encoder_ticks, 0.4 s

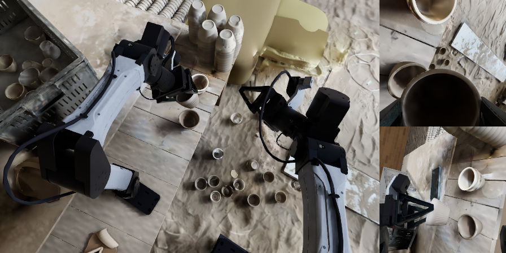R joints 15 89 70 -21 -48 33, 362 18 229, 30 86 -42, 28 -50 -82, 98. L joints 13 85 70 -60 29 -29, 316 199 148, 32 -42 -85, 52 -67 53, 68. Camera 48 13 785, 28 17 -94, 53 -85 0
2220,3056,2843,1813,1497,2425,98,2193,3015,2846,1361,2373,1720,68

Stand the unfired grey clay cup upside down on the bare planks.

2323,3206,2762,2413,1440,2739,91,2318,3091,2893,1314,2613,1534,64
